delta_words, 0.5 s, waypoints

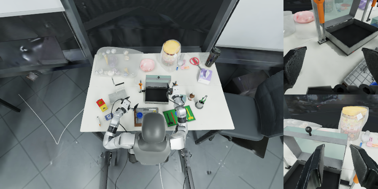R 205 941 594, -20 8 98, 98 -1 20, 37. L -74 1042 507, 60 22 77, 78 6 -62, 84. Camera 1160, -1 88 48, 100 1 0

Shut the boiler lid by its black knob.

R left 74 down 5 away 26 tipnear 6 ccw 2 tipright 1 close 1 L left 38 near 53 tipnear 6 cw 15 tipleft 4 open 1
